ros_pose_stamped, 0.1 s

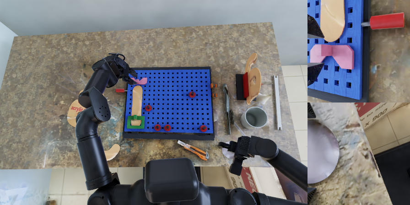R 187 -347 -12, 0 0 -100, 35 94 0, 103. L 609 208 80, -1 -35 -94, 100 -2 0, 42. Camera 145 -14 1127, 28 9 -95, 1 -100 -9
right_pose: {position: {x: 0.1874, y: -0.3470, z: -0.0118}, orientation: {x: 0.175, y: 0.984, z: 0.000, w: 0.002}}
right_gripper: {position: 0.1030}
left_pose: {position: {x: 0.6088, y: 0.2076, z: 0.0801}, orientation: {x: 0.704, y: 0.688, z: -0.128, w: 0.123}}
left_gripper: {position: 0.0420}

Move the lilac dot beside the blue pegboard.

right_pose: {position: {x: 0.1873, y: -0.3478, z: -0.0137}, orientation: {x: 0.176, y: 0.984, z: -0.001, w: 0.001}}
right_gripper: {position: 0.1029}
left_pose: {position: {x: 0.6088, y: 0.2076, z: 0.0801}, orientation: {x: 0.704, y: 0.687, z: -0.128, w: 0.123}}
left_gripper: {position: 0.0427}
